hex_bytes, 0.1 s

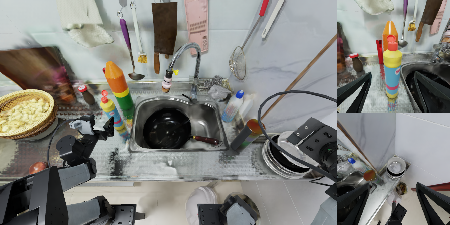R 363 312 128, 60 64 48, 62 0 -78, 97. L -306 511 350, 16 3 99, 99 -3 -15, 91. Camera 695, -1 80 60, 100 2 0

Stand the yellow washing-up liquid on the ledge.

800800800800800800014800800800800800800112
